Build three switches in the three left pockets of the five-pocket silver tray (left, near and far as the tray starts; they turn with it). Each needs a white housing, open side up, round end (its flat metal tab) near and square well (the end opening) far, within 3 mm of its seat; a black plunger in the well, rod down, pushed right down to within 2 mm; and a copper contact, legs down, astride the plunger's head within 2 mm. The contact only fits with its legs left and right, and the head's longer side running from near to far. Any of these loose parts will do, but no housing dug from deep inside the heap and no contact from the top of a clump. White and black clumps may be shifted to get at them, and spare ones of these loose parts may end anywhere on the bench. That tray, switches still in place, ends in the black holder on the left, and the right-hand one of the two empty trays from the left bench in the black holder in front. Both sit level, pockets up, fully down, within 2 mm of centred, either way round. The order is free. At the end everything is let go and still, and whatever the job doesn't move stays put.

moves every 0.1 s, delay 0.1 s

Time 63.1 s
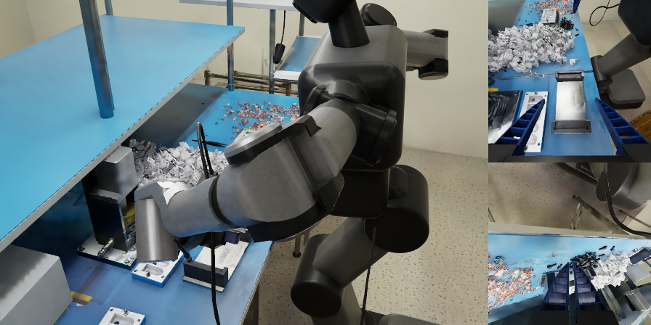C532 R543677563455584470498465406007e636600559 L487661437527567569593500463102e513574362

R473484506477517486500
R473484505477516484500
R473484503478517483500
R473485503479518482500
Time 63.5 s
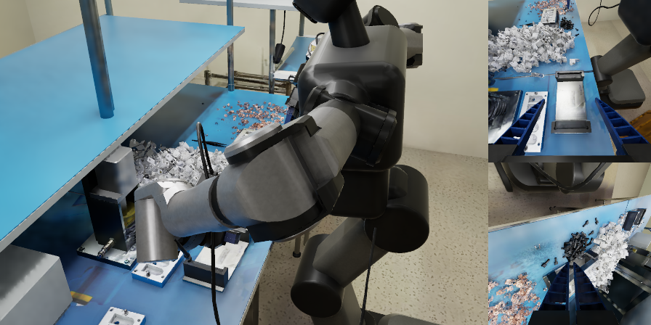C532 R533670563463579450463439430007e622599577 L487661437527567569593500463102e513574362

R474485502479517481500
R473485503479518480500
R472487503481519479500
R472489503482519478500
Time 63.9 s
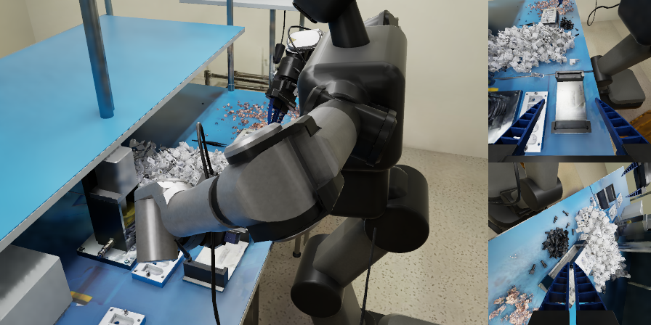C532 R523664563469570435429438467007e606597589 L487661437527567569593500463102e513574362

R473490502482519478500
R472491502482520479500e467498510
R473494502484519479500e469500508
R475498504485518478500
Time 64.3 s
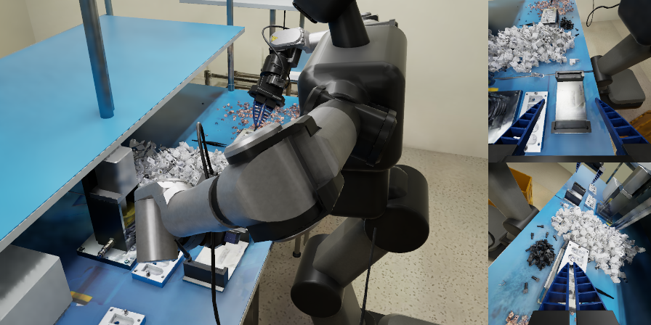C532 R512660563470560426407463507007e593597594 L487661437527567569593500463102e513574362

R478499501487515481500
R481501501489513484500
R486502500492510488500
R489502500494507491500
